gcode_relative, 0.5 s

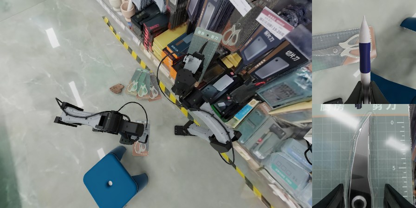R 273 -263 471, 87 -50 0, -50 -86 7, 43. L -84 39 243, -28 -19 -94, -96 13 25, 9. Camera -108 -102 957, 31 4 -95, 5 -100 -3

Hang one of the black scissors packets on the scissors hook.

T1 G91 G1 X21.3 Y-31.6 Z25.4 A-1.0 B-2.4 C-5.9 S0.0
T2 G91 G1 X-59.8 Y18.8 Z12.4 A0.7 B2.0 C-9.1 S0.2
